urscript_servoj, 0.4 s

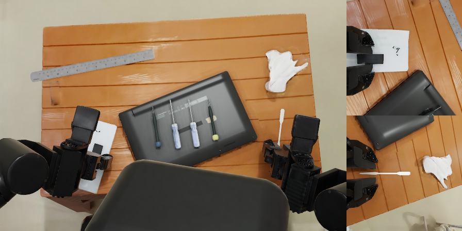R joints 28 -32 13 -120 -62 36 -48, 268 -255 24, 46 -10 -88, -21 -98 0, 19. L joints -9 53 -48 -112 82 46 45, 269 204 16, 25 -8 -97, -31 -95 0, 22. Camera 109 18 1106, 23 -1 -97, -5 -100 0
servoj([0.4810, -0.5605, 0.2184, -2.0881, -1.0828, 0.6301, -0.8412]) # right
rq_move(197) # right
servoj([-0.1564, 0.9323, -0.8400, -1.9617, 1.4385, 0.8033, 0.7778]) # left
rq_move(186) # left

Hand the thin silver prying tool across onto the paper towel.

servoj([0.4654, -0.5501, 0.2375, -2.0438, -1.0552, 0.6087, -0.8129]) # right
rq_move(209) # right
rq_move(255) # left
